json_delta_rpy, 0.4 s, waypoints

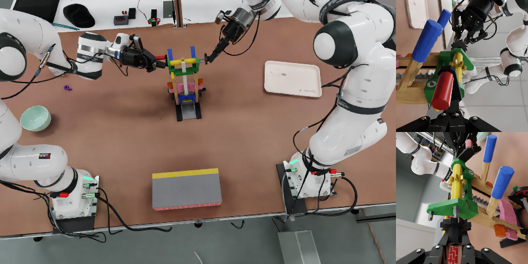R 430 -122 289, -59 69 -43, 60 3 -80, 21. L 413 88 291, -37 -93 -1, -1 0 100, 0. Camera -264 -18 1050, 42 -2 -91, -8 -100 -1

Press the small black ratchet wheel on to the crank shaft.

{"right": {"position": {"x": -3.7, "y": 4.3, "z": 0.0}, "rotation": {"roll": -0.1, "pitch": -0.3, "yaw": 0.2}, "grip": 0.00}, "left": {"position": {"x": -0.1, "y": 0.3, "z": 0.3}, "rotation": {"roll": 0.0, "pitch": 0.6, "yaw": -0.2}}}
